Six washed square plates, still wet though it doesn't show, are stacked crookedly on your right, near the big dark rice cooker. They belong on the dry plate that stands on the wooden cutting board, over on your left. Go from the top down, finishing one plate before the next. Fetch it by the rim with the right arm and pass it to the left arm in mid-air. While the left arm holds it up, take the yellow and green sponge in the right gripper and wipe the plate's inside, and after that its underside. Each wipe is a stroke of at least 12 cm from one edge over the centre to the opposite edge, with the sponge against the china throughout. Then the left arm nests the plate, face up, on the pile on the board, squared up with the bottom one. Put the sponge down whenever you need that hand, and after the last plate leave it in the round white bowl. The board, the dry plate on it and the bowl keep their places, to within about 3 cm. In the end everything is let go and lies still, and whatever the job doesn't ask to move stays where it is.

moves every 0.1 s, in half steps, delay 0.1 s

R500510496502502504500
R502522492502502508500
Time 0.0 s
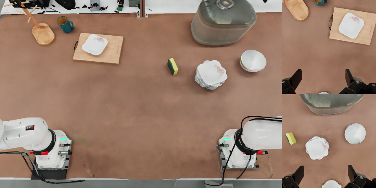C569 R635631399499600493600501498089e633590289 L379637406497600501600503505088e372591289

R504554478506506518500
R506580464508510528500
R510616438514516544500
R514642416518518554500
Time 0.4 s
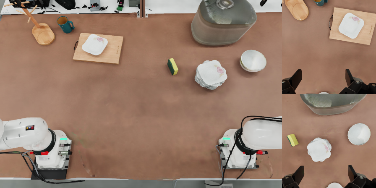C569 R636641399489599495599511494089e634590284 L379637406497600501600503505088e372591289

R514660398522520560500
R510670388524522562500
R504672388524524562460
R500670394524524562460
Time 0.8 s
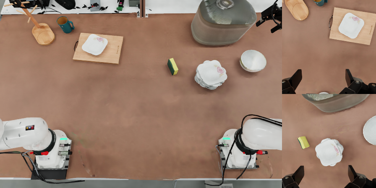C569 R641667388460591505590541485088e636589271 L379637406497600501600503505088e372591289

R498668402524526562460
R500664410526526562460
R502660416526526562463
R506658422524526560473
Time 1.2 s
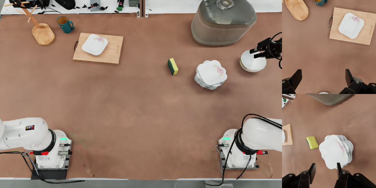C569 R642691375437575518573566481039e639590265 L379637406497600501600503505088e372591289

R506656436522526556488
R510658448518524552500
R500646468512518542500
R494638484508514532500
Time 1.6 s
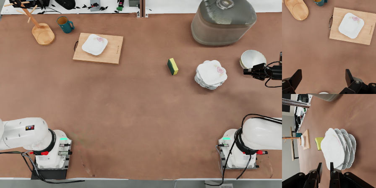C569 R641716362420547536544588482020e645591280 L379637406497600501600503505088e372591289

R484610504504508520500
R478582518504504512500
R482548528504500506500
R484522532
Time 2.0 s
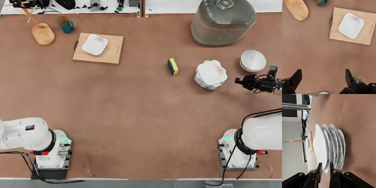C569 R638731360417541539536591481020e648596303 L379637406497600501600503505088e372591289

R492502528506502502500
R498492524506502500500
R500490518506504500500
R500490516506504500500
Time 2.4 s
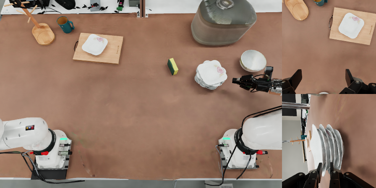C569 R637734362417540538536591481020e648598309 L379637406497600501600503505088e372591289

R498490516506504500500
R498490516506504500500
R498492512
R496492508
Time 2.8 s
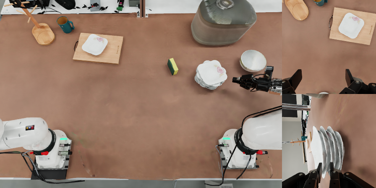C569 R637733363417540540536592482020e648598309 L379637406497600501600503505088e372591289

R498494504
R498494502
R500496500
R502496500
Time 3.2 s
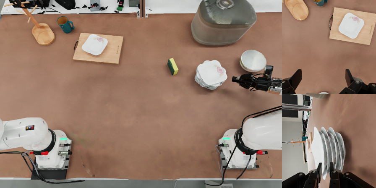C569 R637733364417540540536592483020e648598309 L379637406497600501600503505088e372591289

R502496498
R502496498
R500496498
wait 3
R498500496
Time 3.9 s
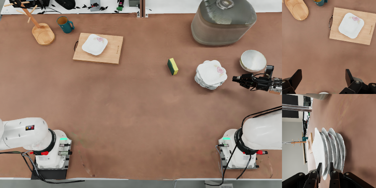C569 R637732364417539540536592483020e648598308 L379637406497600501600503505088e372591289

R498500496
R490504498
R480508498
R474512500498502500500
R470514502
R478514502
R488514502
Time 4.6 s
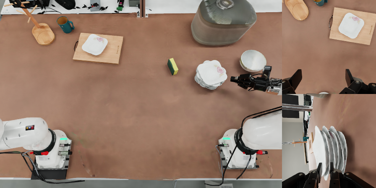C569 R633733364417538541534592482020e647598309 L379637406497600501600503505088e372591289

R496512502
R500510504
R492516508
R484524512
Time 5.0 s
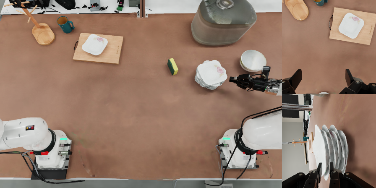C569 R633733364417539541534592482020e647598309 L379637406497600501600503505088e372591289

R470524516
R460524518
R462524516
R466522512
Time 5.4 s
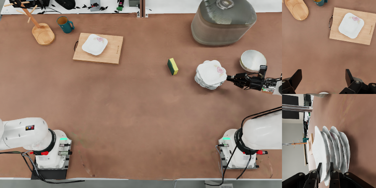C569 R628734367418538542534592483020e645598310 L379637406497600501600503505088e372591289

R480514508
R492508504
R498506502
R500506502
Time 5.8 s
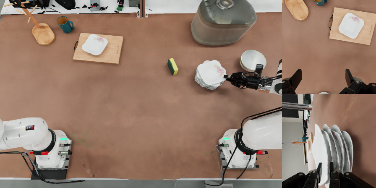C569 R625735368417539541535592483020e644598310 L379637406497600501600503505088e372591289

R500506502
R500506502
R500506502498502498480
R500504502498502500480
R498502500498502500481
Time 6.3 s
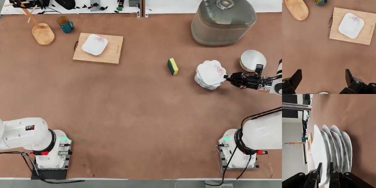C569 R625735368418540541535592482014e644598310 L379637406497600501600503505088e372591289

R498500500498502500492
R498500500498500500492
R498500500498500500492
hold
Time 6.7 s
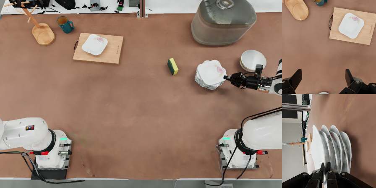C569 R625736368418540541536592482008e644598310 L379637406497600501600503505088e372591289

hold
hold
hold
R500492500 L512504500500502498460
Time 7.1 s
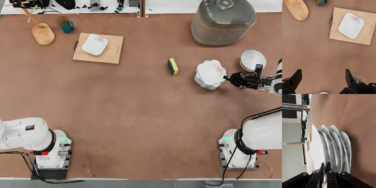C569 R625736368418540541536591481008e644598310 L379637406497600501600503505088e372591289

R500486500 L522508500498504494460
R498468500 L556520500496508486460
R498450500 L588532500494514478460
R480420504502492502492 L630546503492520468475
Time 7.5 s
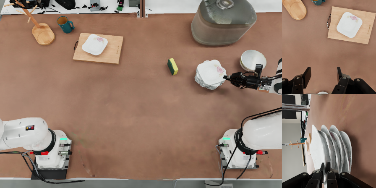C569 R625735368419541541536591480008e644597306 L384639405502600499600498503048e372591290

R464396506504486502492 L658556505490524460484
R430380512504476502492 L678564507490528456500
R404372516504468502492 L684568507490530454500
R376372519502460500492 L686568507490530452500
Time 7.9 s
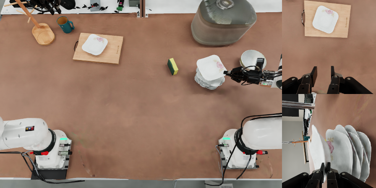C569 R617721372416539536536592483008e642592294 L408648405522597492597478491032e373592294

R362376521502454500492 L686566505488530452500
R356384527500452498492 L686564505488530452500
R358392535500450498492 L686562507488528450500
R358408543500448498492 L688560509490528450500
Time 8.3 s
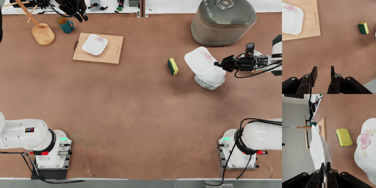C569 R594703375410538519538592492008e638590283 L436659404542589480587455480032e374595303

R354420547500446498492 L688558509490528450500
R348436549498444500492 L690556511490528450500
R344452553496440498492 L692552513488528450500
R342472559494440498492 L686546509488526452500
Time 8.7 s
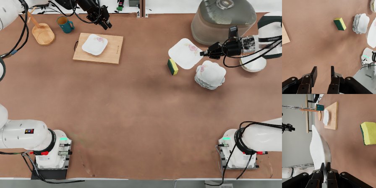C569 R570687380408538498538592503008e634590287 L464670403557575468570435472032e377602316

R342484563494440498492 L680542507490524456500
R362496561494444498492 L666530497492518464500
R384504557494450496492 L652520485496512472500
R422512548494462496492 L626506477498506480500
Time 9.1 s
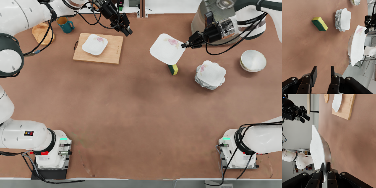C569 R546681386411538476536592512008e627594300 L488679401565563458555423469032e382612328

R452516540494470496492 L602496472500504486500
R484520526496478496492 L570488478500502490500
R502520518496484496492 L548484486500500492500
R510520510496486496492 L530484498500498494500
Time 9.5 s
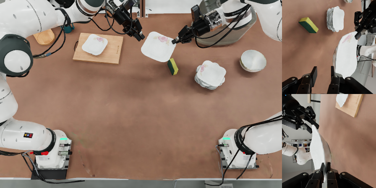C569 R538680390413538469535592515008e623597308 L500681396566561456552421468032e386615330

R510520506494488496492 L520484504500496494500
R512522506494488496492 L516486506500496494500
R512522506494488496492 L516486504498496494500
R510520510496490498492 L514486504498496494500
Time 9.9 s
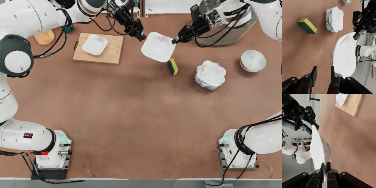C569 R539681390414539466536592515008e622598310 L500681396566561456552421468032e387615330

R506516512498494500492 L514486502498498494500
R502510510 L512488502
R498504504 L508492502
L506496502
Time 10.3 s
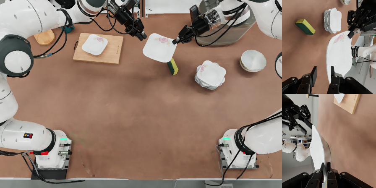C569 R540683392415538464536592514008e621600313 L502679396568559457550419469032e387615330

R498494496 L504498502
R500494494
R500496494
R502496494
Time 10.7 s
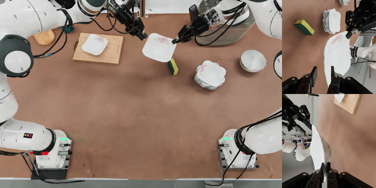C569 R539683392415538463536592515008e621601314 L502679396568559457550419469032e387615330

R502498494
R502498494
R502496494
R502498494
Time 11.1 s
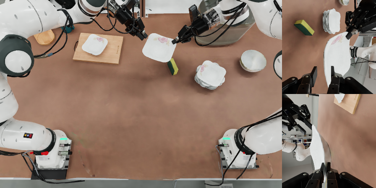C569 R539683392415539463536592515008e621600314 L502679396568559457550419469032e387615330

R502498494
R502502494
R502504494
R502504496
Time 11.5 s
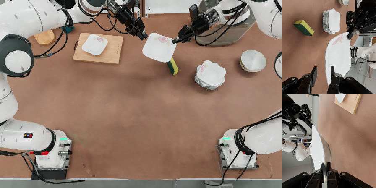C569 R540682391415538463535592515008e621600313 L502679396568559457550419469032e387616330

hold
hold
R498500504
R498500504
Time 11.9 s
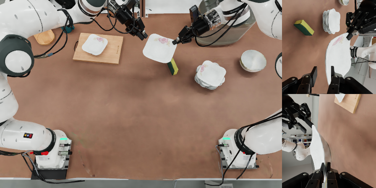C569 R540683391415538464535592515008e621600313 L502679396568559457550419469032e387616330

hold
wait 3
L506506496502498502500
L512510492504498502500
L532524482506496502500
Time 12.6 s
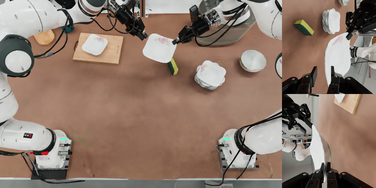C569 R540683391415539464536592515008e621600313 L503679396568559457550419469032e387616330

L546538474508494504500
L550548468508494504500
L546548466506496502500
L530536474
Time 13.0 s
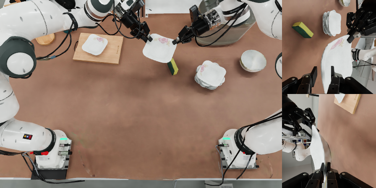C569 R540683391415539464536592515008e621600313 L511684392568561460551421467032e390616329

L516524484
L504514494
L500508500
L498504500
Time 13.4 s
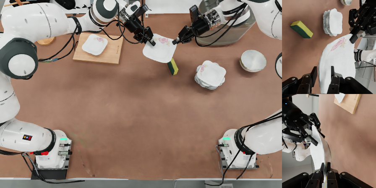C569 R540683391415539464536592515008e621600313 L513687391568561460551421466032e391616329

L498504500
L498504500500498500468
L498504500500498500468
L498504498500498500468
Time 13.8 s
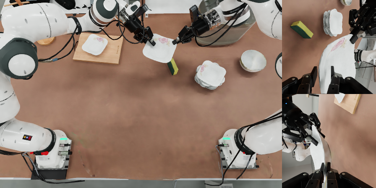C569 R540683391415539464536592515008e621600313 L513687391568562460551421466016e391616329

L498504498500498500484
L498502498500498500489
L498502496500498500489
L498500496500498500489
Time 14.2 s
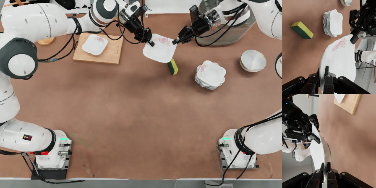C569 R540683391415539464536592515008e621600313 L513687391569561461551421466011e391616329

L498500496
L498500496
hold
hold
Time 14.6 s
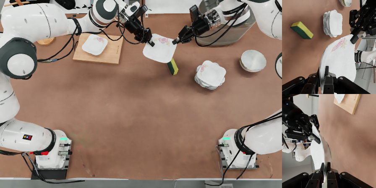C569 R540683391415539464536592515008e621600313 L513687391569561461551421467011e391615329

R498498500498500500522
R498498500498500500522
R498498500498500500522
R500498502498500500511 L500494500
